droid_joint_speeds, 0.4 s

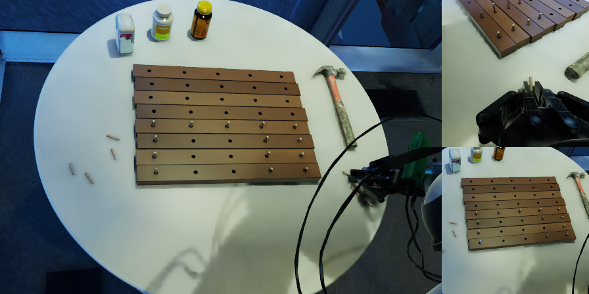R joints -47 51 -4 -92 50 112 41, 511 -361 15, 37 61 -70, 85 -52 -1, 17. Camera 105 192 850, 48 -22 -85, -6 -98 21

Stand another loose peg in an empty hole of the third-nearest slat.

[0.01, 0.00, 0.00, 0.00, 0.01, 0.00, 0.00, 0.80]
